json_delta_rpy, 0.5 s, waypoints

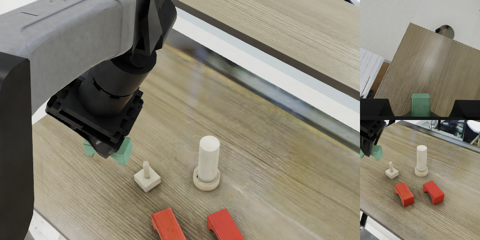R 219 133 100, -15 45 -88, 93 37 4, 27. Camera -18 -200 621, 49 42 -76, 65 -76 0

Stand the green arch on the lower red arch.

{"arm": {"position": {"x": 9.7, "y": -71.0, "z": 10.8}, "rotation": {"roll": -0.4, "pitch": 1.0, "yaw": -19.9}, "grip": 0.25}}
